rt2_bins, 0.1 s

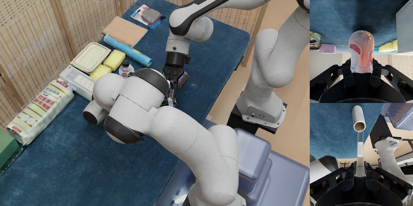R 291 30 247, -25 78 -57, -97 -22 12, 21. L 546 -45 87, 10 -93 -36, 99 10 1, 51. Camera -29 699 1281, 28 -48 -83, -87 -50 0

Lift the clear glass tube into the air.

0 128 128 128 128 128 128 255 128 128 127 128 128 128 0
